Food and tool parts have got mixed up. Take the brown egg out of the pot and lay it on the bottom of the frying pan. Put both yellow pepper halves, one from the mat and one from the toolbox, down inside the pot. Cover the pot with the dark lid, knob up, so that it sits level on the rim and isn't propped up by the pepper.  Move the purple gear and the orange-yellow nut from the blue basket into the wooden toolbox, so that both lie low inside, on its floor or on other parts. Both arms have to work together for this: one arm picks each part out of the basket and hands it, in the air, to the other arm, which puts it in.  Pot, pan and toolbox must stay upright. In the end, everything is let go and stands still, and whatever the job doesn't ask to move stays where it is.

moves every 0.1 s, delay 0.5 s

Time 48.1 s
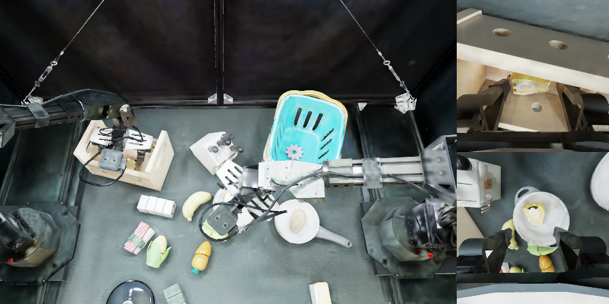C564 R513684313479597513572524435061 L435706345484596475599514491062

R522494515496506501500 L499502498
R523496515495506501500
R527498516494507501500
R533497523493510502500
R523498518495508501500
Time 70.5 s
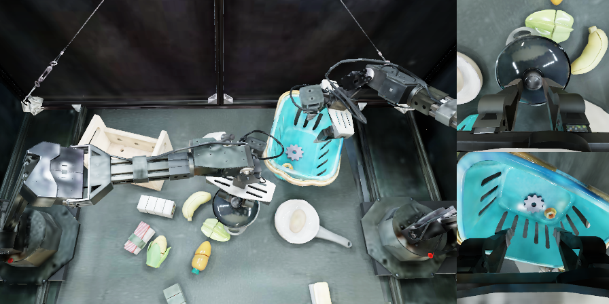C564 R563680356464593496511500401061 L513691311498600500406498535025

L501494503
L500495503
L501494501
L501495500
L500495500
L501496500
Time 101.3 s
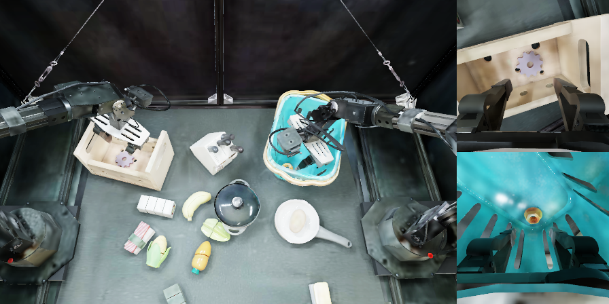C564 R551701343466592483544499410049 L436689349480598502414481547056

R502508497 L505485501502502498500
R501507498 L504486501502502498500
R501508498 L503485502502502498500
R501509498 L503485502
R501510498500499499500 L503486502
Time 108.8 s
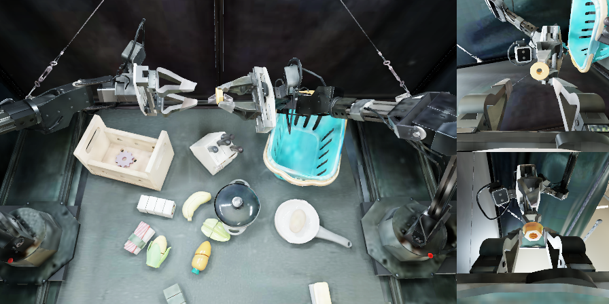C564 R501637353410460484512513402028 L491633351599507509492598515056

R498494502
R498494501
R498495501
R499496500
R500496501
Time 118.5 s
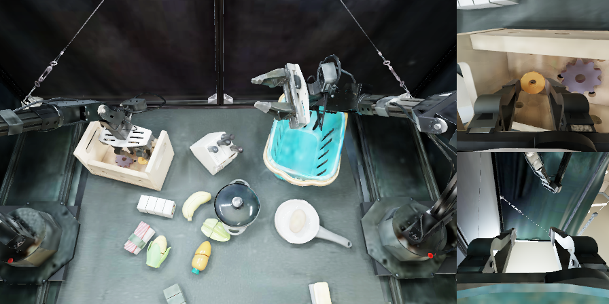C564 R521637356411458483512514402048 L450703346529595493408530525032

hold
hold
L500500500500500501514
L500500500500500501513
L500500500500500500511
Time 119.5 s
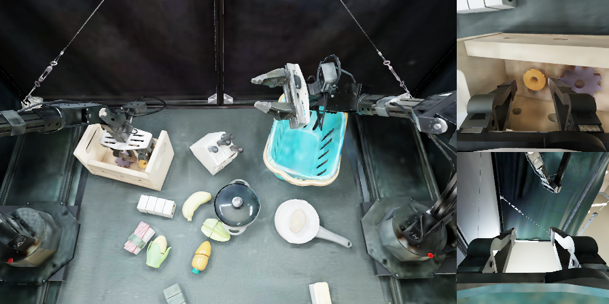C564 R521637356411458483512514402048 L449705345528596492408529525043

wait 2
L499495501
L497489501
L496484501
L496480504
L494473506
L493466508
L491457509
L489453509
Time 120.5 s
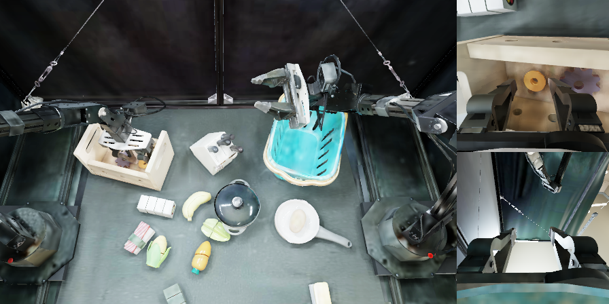C564 R521637356411458483512514402048 L448704344527596491408529525043

L488451508
L488452508
L491460507
L493469507
L497481505
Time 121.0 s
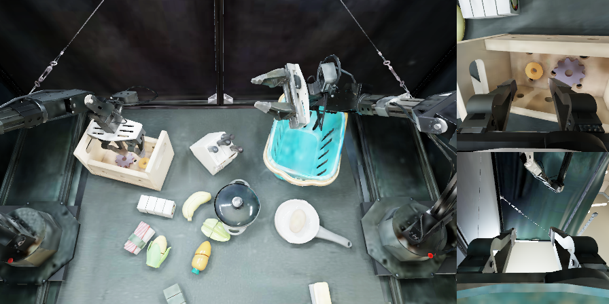C564 R521637356411458483512514402048 L445692345527596491408529525043

L499489504
L501493505
L501495504
L501495504
L500495504
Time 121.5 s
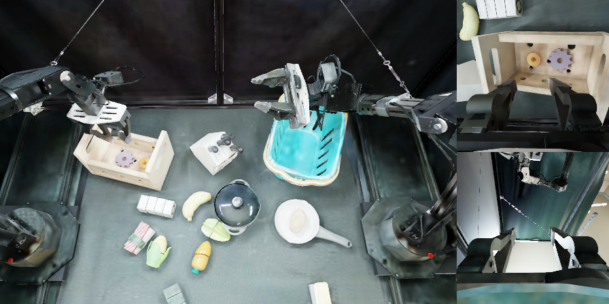C564 R521637356411458483512514402048 L440677347527596491408529525043

L500496503
L500497502
L501498501
hold
hold
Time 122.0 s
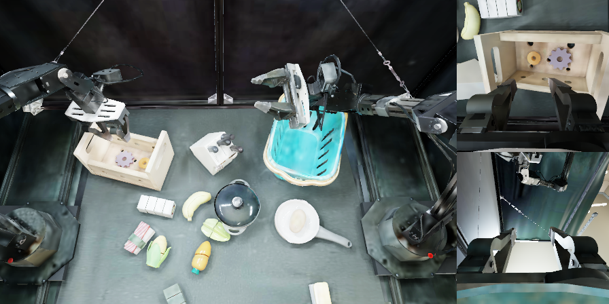C564 R521637356411458483512514402048 L440675347527596491408529525043

hold
hold
hold
hold
hold
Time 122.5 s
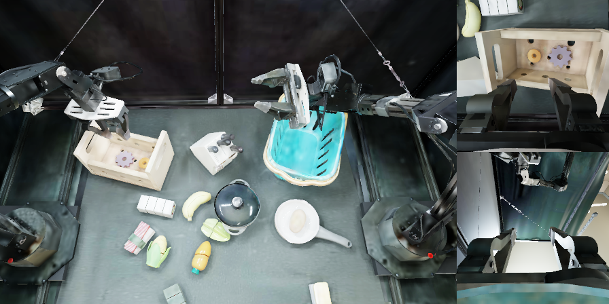C564 R521637356411458483512514402048 L440674348528596492408529525043

hold
hold
hold
hold
hold
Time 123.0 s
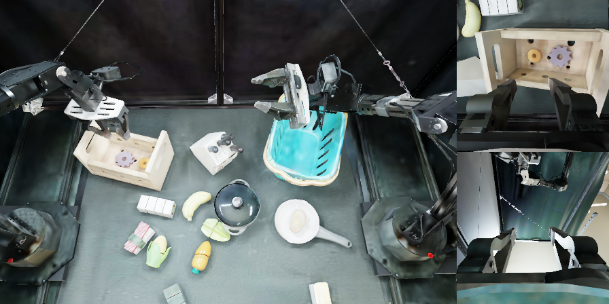C564 R521637356411458483512514402048 L440674348528596492408529525043

hold
hold
hold
hold
hold
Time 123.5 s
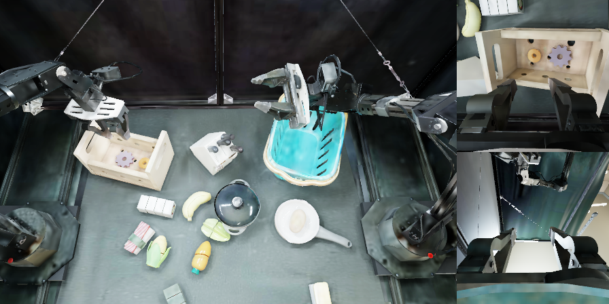C564 R521637356411458483512514402048 L440674348528596492408529525043

done
